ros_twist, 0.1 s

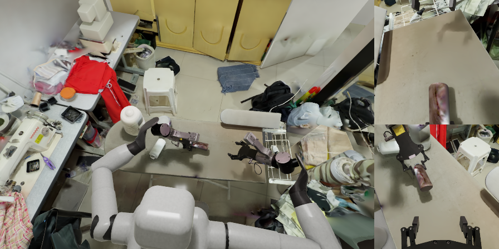R 388 -275 166, 41 67 -62, 85 -53 -1, 70. L 438 -71 71, 5 -67 -74, -96 16 -21, 34. Camera 19 -47 1144, 45 2 -89, 7 -100 2

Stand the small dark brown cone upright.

right_twist: {linear: {x: 0.000, y: 0.000, z: 0.000}, angular: {x: 0.00, y: 0.00, z: 0.00}}
right_gripper: {position: 0.070}
left_twist: {linear: {x: 0.121, y: -0.065, z: 0.015}, angular: {x: 0.37, y: -1.20, z: -0.52}}
left_gripper: {position: 0.000}
